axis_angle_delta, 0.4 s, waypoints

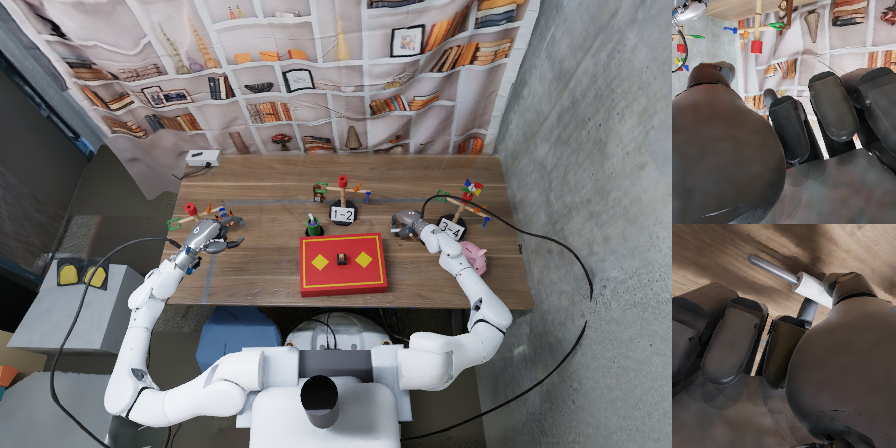R 603 -248 22, 0 24 -97, -100 0 0, 13, tips -33 -153 231, -33 -173 230, -9 -140 134, 11 -142 126, 27 -153 114. L 449 300 327, 26 -77 -59, 92 2 39, 36, tips -41 147 228, -41 192 229, -13 148 138, 9 151 137, 24 157 120. Camera -110 -33 1416, 47 2 -88, 0 -100 -2

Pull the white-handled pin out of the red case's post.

right position: -0.2 0.0 -0.4; rotation: 0.44 0.90 -0.05 0.2; gripper: 2.8; index: 0.0 0.0 0.0
left position: 0.0 0.0 0.0; rotation: 0.83 -0.46 -0.32 0.2; gripper: 3.5; index: 0.0 0.0 0.0
